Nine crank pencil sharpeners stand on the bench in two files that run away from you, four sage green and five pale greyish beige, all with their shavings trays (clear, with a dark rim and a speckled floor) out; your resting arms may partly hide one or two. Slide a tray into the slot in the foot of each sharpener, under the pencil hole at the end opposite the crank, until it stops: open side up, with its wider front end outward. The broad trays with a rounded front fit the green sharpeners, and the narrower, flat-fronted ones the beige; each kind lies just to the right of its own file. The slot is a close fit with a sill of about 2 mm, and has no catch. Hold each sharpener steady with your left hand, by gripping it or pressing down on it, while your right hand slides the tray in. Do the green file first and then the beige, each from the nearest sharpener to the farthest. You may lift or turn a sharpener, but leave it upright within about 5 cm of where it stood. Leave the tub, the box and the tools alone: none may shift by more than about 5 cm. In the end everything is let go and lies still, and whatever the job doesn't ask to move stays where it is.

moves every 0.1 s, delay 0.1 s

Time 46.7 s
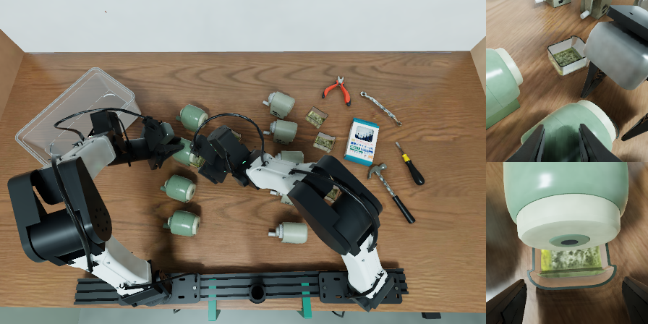C570 R469695319439573531545500589065 L455678327578551537543499410024

R514491494503496505500 L489536488488497511500
R513490495503496505500 L489536488488497511500
R510490496502497504472 L489536488488497511500
R507490498502498502472 L489536488488497511500
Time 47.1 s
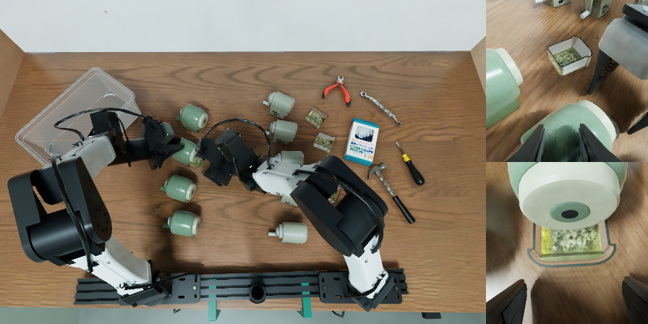C570 R472696318437571531544500590057 L455678327578551537543499410024

R502491499502498502487 L489536488488497511500
R500492501 L489536488488497511500
R497493501501498501500 L489536488488497511500
R495494502 L489536488488497511500
R493495504 L489536488488497511500
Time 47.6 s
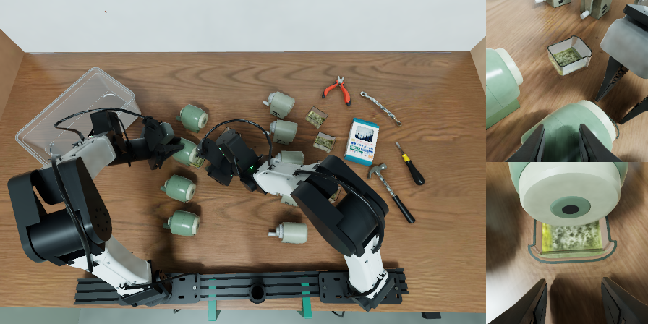C570 R472696318436571531543500590037 L455678327578551537543499410024

R493499504 L489536488488497511500
R494505501499499499500 L489536488488497511500
R494507500 L489536488488497511500
R494505499 L489536488488497511500
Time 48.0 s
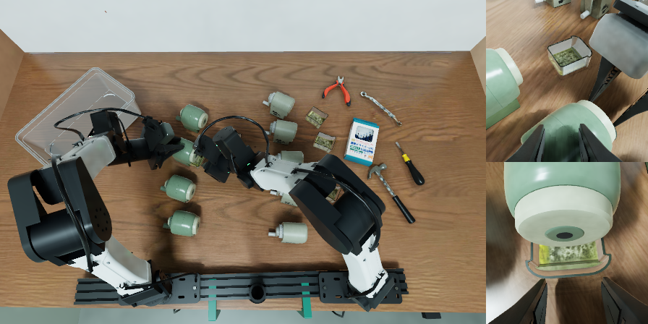C570 R469696320436570531543500590037 L455678327578551537543499410024

R494503501 L489536488488497511500
R494502502 L489536488488497511500
R493502503 L489536488488497511500
R493501503 L489536488488497511500
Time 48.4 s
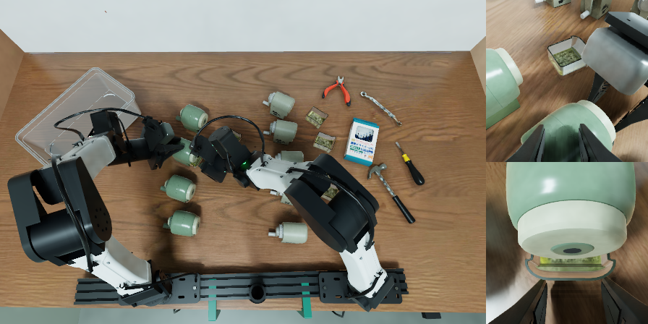C570 R467696321436570530542500591037 L455678327578551537543499410024

R493501503 L489536488488497511500
R492501503 L489536488488497511500
R495502502 L489536488488497511500
R495501501 L489536488488497511500
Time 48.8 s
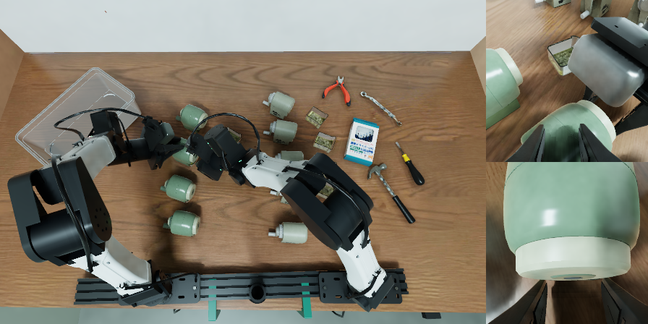C570 R464696322435570530542500591037 L455678327578551537543499410024

R495501502 L489536488488497511500
R495500502 L489536488488497511500
R494499502 L489536488488497511500
R493496503501499502500 L489536488488497511500
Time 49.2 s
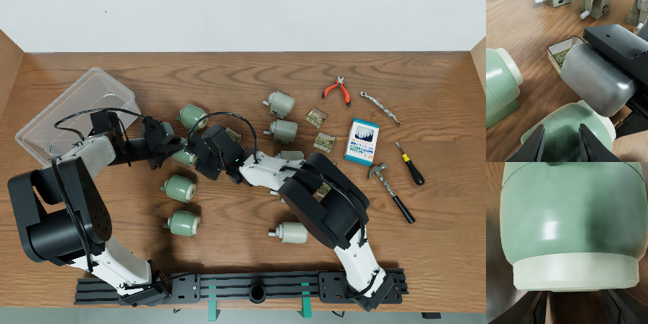C570 R463697322436571529542500591037 L455678327578551537543499410024

R491494503 L489536488488497511500
R490493504502499503500 L489536488488497511500
R488490505502499503500 L489536488488497511500
R487489505503499504500 L489536488488497511500
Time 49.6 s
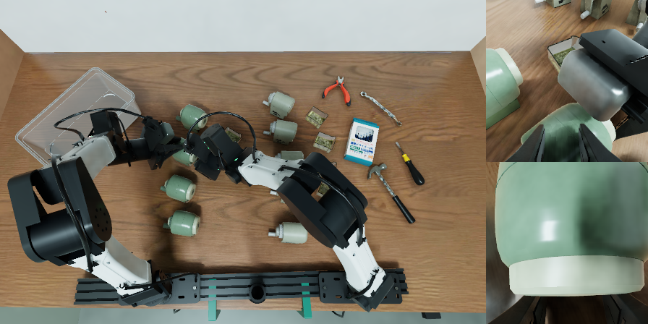C570 R463698322437572529542500591037 L455678327578551537543499410024

R488490505503499503500 L489536488488497511500
R500500500500500500500 L490536487487497511500
L490536487487497511500
L490536488488497511500
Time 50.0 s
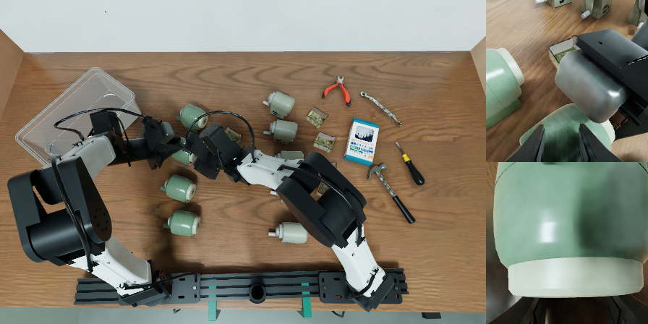C570 R463698323437572529542500591037 L455678327578551537543500410024

L490536488488497511500
R509489498 L490536487487497511500
R519479496501499502500 L490536487487497511500
R526468494500502501540 L493500503501499506500
R528457493500504500540 L497464519514501500500
R522435498502505501524 L496462516512501501500
R518421501503506502505 L495462513509500503500
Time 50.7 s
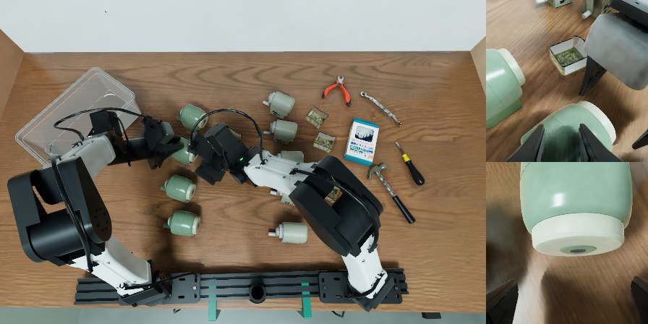C570 R468691319439574528543501590078 L454677328577551538543501410024

R526423510503506501500 L497454506506500502500
R532427520503505501500 L498448504505500502500
R542461539501507499500 L498434505507500502500
R547494551499507497500 L498425506507500501500
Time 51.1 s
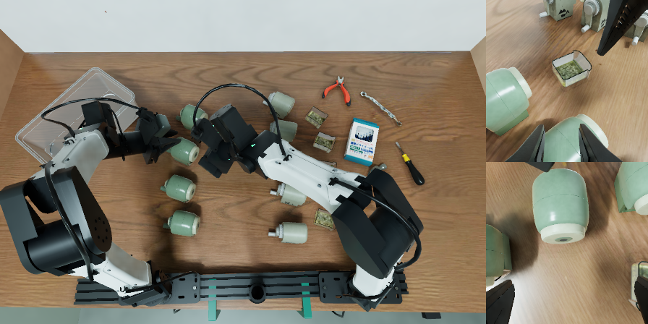C570 R478670323444577531551502586081 L454665328577551537543500410024

R545532544496508494500 L497432522504499501500
R541561531494507492500 L496445538502498500500
R523568510493504494500 L497467556502499500500
R510562495495502495500 L498490566501499500500
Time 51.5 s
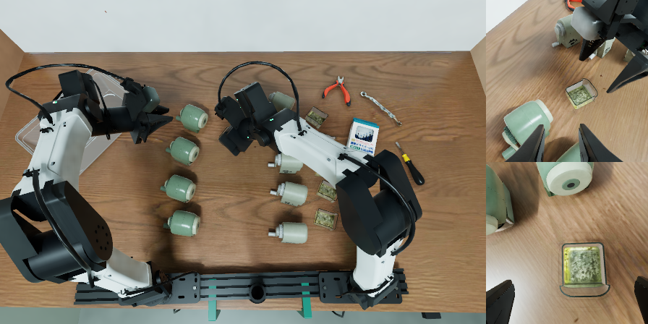C570 R490682336452581534560502580081 L453647339577550540544503410024

R505540492497500497500 L499515557501500500500
R504522494499500499500 L499529546502500500500
R505495500503499503500 L501539523501501499500
R509478503505499505500 L502544507499502498500
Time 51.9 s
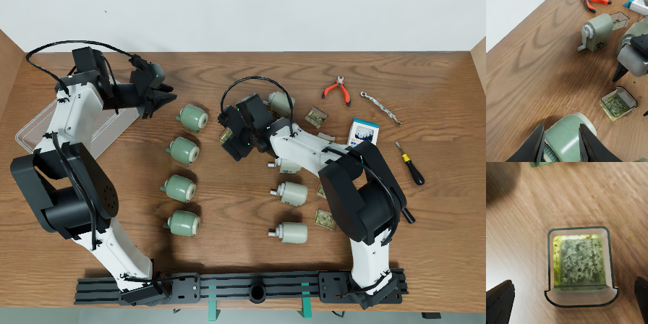C570 R490690336452581534560502580081 L453656354577550539544503410024

R510480500503499504500 L504539495496501499500
R507479500503498504500 L504536491493501499500
R505483500503498503500 L503521494496501499500
R505488499502498502500 L502510498
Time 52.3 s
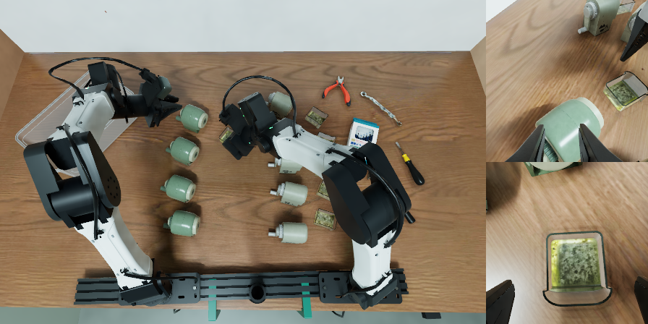C570 R490688337451579536560501580081 L454669353578551537543498410024

R505489498502498502500 L501503499
R505489498502498502500
R504490499
R502493500
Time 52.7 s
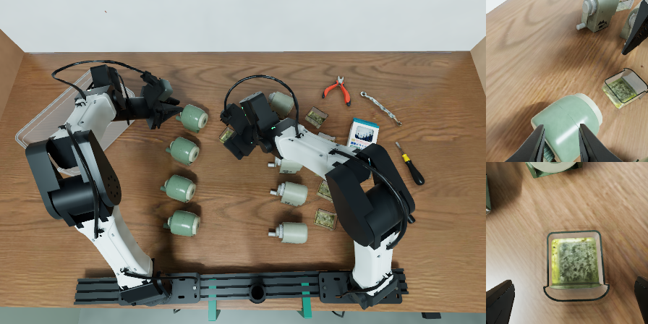C570 R491686337450579536560501580081 L454670353578551536543497410024

R501498499
R501502498
R501502499
hold
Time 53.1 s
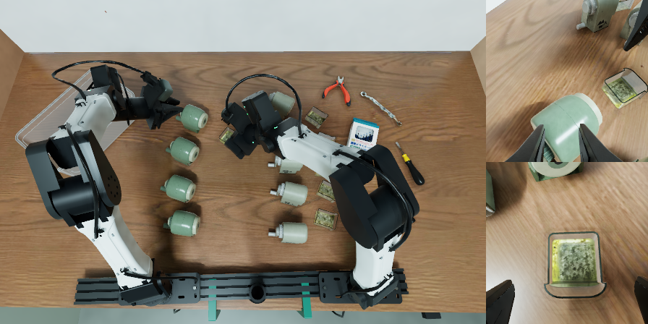C570 R492685336449578536559501581081 L454670353578551536543497410024

hold
hold
R501514499498501499500 L506501503499499500500
R503529497496501497500 L511502506497498499500
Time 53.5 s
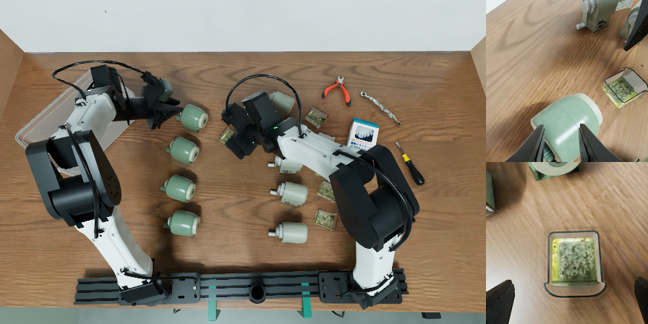C570 R492685336449578536559501581081 L454670353578551536543499410024

R505537497495502496500 L516509507497498499500
R506544497495503496500 L517517507496498499500
R507547496494503495500 L510523503495498500500
R507546495494503495500 L503524500495498500500
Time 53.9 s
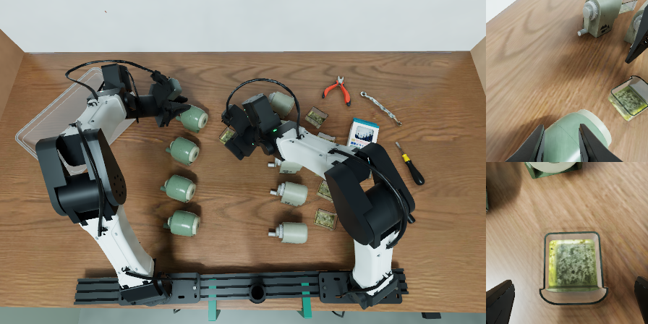C570 R491689337448577537559501581081 L460672355579550537541501409024

R506540496495502496500 L498515499496498500500
R506536495496502497500 L497507500497498500500
R505528495496501497483 L496502501498498501500
R505522495496501497483 L496501501
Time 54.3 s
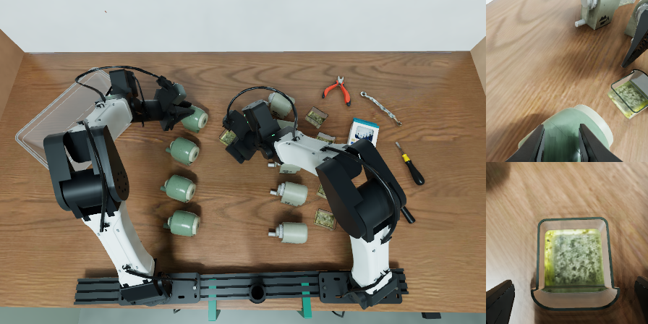C570 R492695336449578536559501581077 L461677355579550535541499409024

R503514497497501498472 L497501501
R502508499498501498480 L497500501
R502504500499501499491 L497500501
R501499501500501500492 L497500501
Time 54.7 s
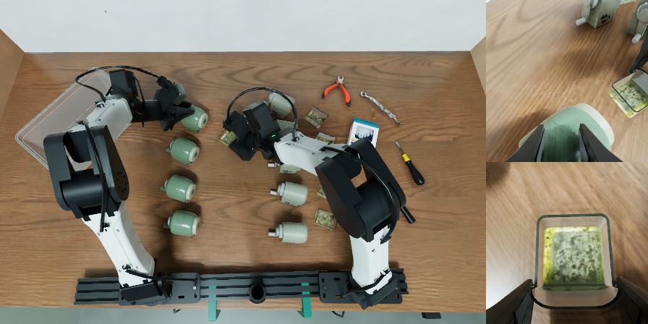C570 R492695336449578536559501581054 L461678355578551536542499409024

R498490505501501500492 L498501501
R495481509502501501490 L498503501
R488475509502501503490 L497513498497498502500
R480469510503501505490 L494523496494497504500
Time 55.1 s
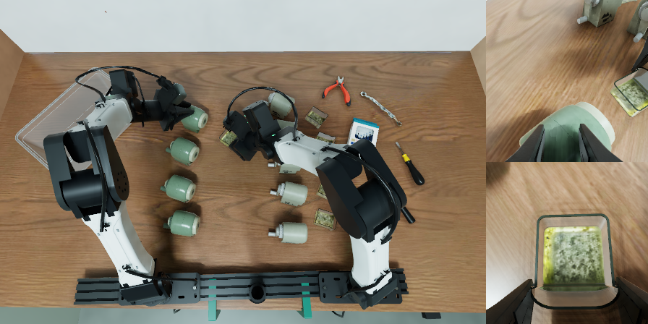C570 R492694336449578536559501581054 L461678355578552536542498409024

R477483511502501504490 L492531494492496506500
R477500511499501503490 L490540492490496508500
R479508508 L490545490489496509500
R483516505497501499490 L488550489487495510500
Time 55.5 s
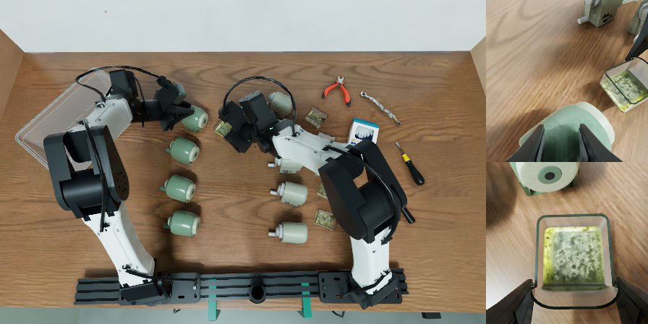C570 R488687341446574540559500581054 L461678355578552536543498410024

R488521499495501497490 L489550489487495510500
R490519498496502497490 L489550489487495510500
R491515499497502498490 L488550489488495510500
R493514500497502498490 L488550489488495510500
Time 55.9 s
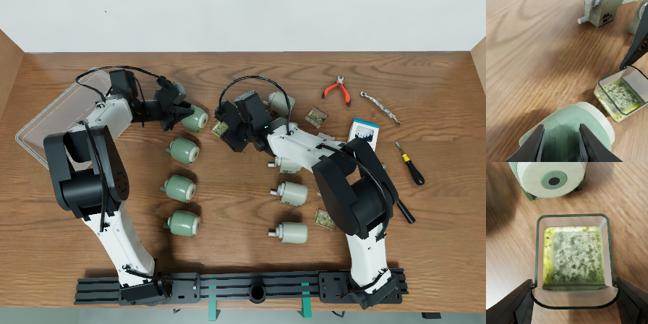C570 R485690341446575538559501581054 L461678355578551536543498410024

R494513501497502498490 L488550488487495510500
R494513501498502498490 L488550489487495510500
R494514501498502498490 L489550489487495510500
R495514500498502498490 L489550489487495511500
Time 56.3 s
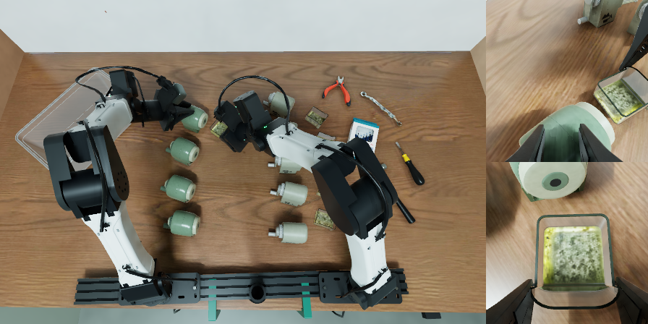C570 R485690341446575538559501581054 L461678355578551536543498410024

R496512499498502498490 L488550489487495511500
R498506500 L488550489488495510500
R499501502 L488550489488495510500
R500499502 L488550489487495510500
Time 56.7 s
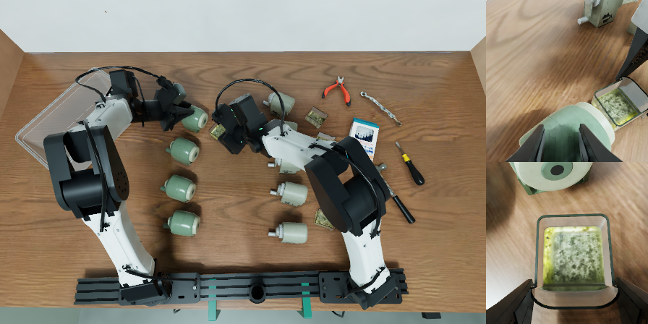C570 R484693341448577538560501580054 L461678355578551536543498410024

L488550489487495511500
L488550489487495511500
L488550489487495511500
R497502500499499500490 L488550489487495511500
R495504500499498500490 L488550489487495511500
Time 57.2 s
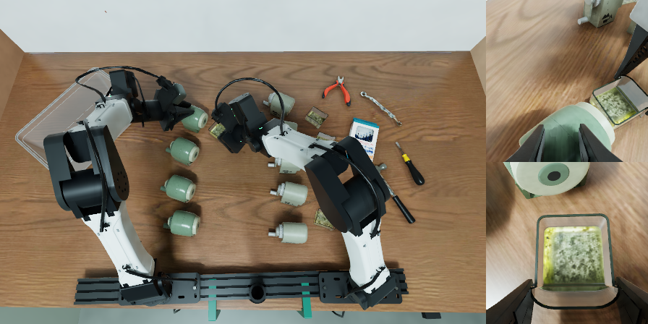C570 R484693342449577538561501579054 L461678355578551536543498410024

R492504501 L488550489487495511500
R490503500499496500490 L487550489487495511500
R489502499499496501490 L488550489487495511500
R490501499500496501490 L487549489488495511500
